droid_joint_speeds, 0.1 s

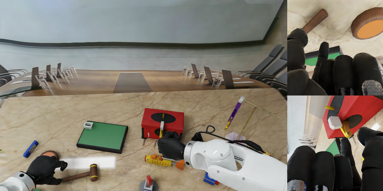R joints -61 -38 25 -111 -126 -18 1, 446 -91 139, 58 -17 -80, -31 -95 -3, 25, tips 8 -129 187, 10 -163 188, -3 -130 114, 11 -124 105, 25 -126 96. L joints 112 -18 -70 -100 39 -1 14, 363 337 61, 0 -38 -93, 100 1 0, 32, tips -19 135 202, -16 167 190, -25 138 99, -4 131 97, 12 130 94. Camera 33 23 810, 70 -2 -71, -5 -100 -2

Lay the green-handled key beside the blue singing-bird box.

[-0.10, 0.55, 0.43, 0.05, 1.26, -0.32, -0.28, 0.71, 0.000, 0.000, 0.000, 0.000, 0.000, 0.000, 0.000, 0.000, 0.000, 0.000, 0.000, 0.000, 0.000, 0.000, 0.000, -0.24, 0.18, 0.10, 0.99, 1.04, -1.30, 1.03, 0.65, 0.000, 0.000, 0.000, 0.000, 0.000, 0.000, 0.000, 0.000, 0.000, 0.000, 0.000, 0.000, 0.000, 0.000, 0.000]
